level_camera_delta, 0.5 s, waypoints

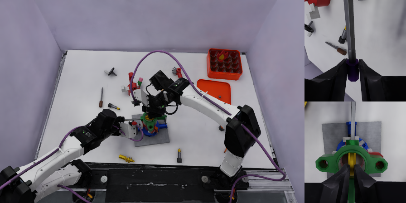R -7 812 412, -61 79 -6, -9 0 100, 6. L -174 851 403, 30 71 64, 7 65 -76, 17. Camera 965, 0 86 51, 100 0 0

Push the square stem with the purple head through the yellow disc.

R501504500500500500494 L508494499500504499483
